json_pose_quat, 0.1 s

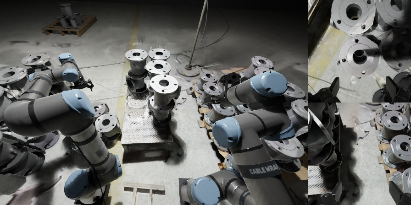R 369 -356 626, 48 2 -88, 2 -100 -2, 87. L 590 506 404, -1 0 -100, -63 78 0, 86. Camera -52 -43 1112, 64 1 -77, 5 -100 3
{"right": {"position": [0.369, -0.356, 0.626], "rotation": [0.010, -0.968, -0.007, -0.249], "gripper": 0.087}, "left": {"position": [0.590, 0.506, 0.404], "rotation": [0.004, 0.335, -0.942, 0.000], "gripper": 0.086}}

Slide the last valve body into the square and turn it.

{"left": {"position": [0.590, 0.506, 0.417], "rotation": [0.004, 0.332, -0.943, 0.000], "gripper": 0.087}}
